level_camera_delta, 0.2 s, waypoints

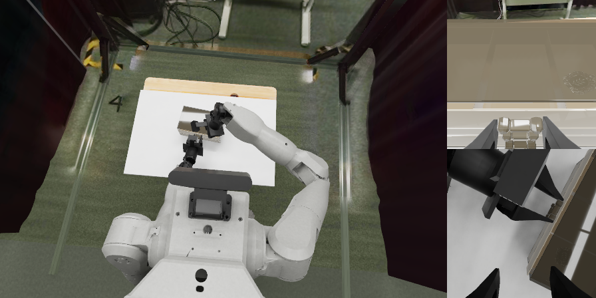R -64 1076 414, -33 94 -8, -24 0 97, 40. L -130 1204 441, 21 35 91, 98 0 -22, 34. Camera 1292, 0 95 30, 100 0 0

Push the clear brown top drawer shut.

R500500500500500500501 L501500504500499500491
